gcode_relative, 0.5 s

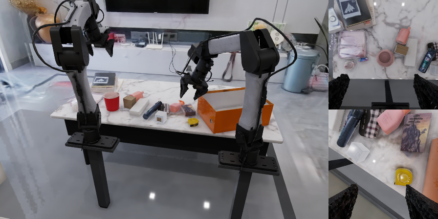R 246 -56 139, 5 37 -93, 42 -85 -31, 69. L 273 357 305, 43 1 -90, 1 -100 -1, 94. Camera -706 -149 602, 85 18 -49, 21 -98 0

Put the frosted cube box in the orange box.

T1 G91 G1 X-10.5 Y31.5 Z-19.4 A2.2 B-11.1 C16.7 S69.0
